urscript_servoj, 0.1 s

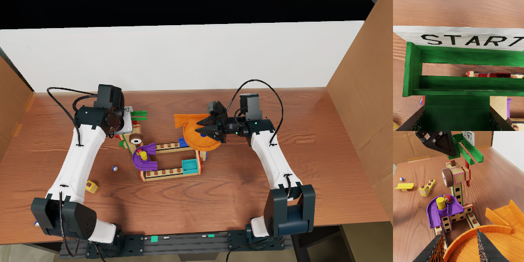R joints 6 81 69 -31 -67 -37, 317 -65 301, 20 94 -29, 98 -21 0, 29. L joints -10 84 90 -64 -7 -14, 356 216 270, 53 4 -85, 10 -100 1, 44. Camera -150 -30 964, 56 -2 -83, -4 -100 0
servoj([0.1134, 1.4129, 1.2025, -0.5379, -1.1686, -0.6535]) # right
rq_move(182) # right
servoj([-0.1766, 1.4690, 1.5648, -1.1115, -0.1205, -0.2425]) # left
rq_move(145) # left

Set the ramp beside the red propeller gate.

rq_move(181) # right
servoj([-0.1811, 1.4622, 1.5587, -1.1123, -0.1237, -0.2430]) # left
rq_move(255) # left
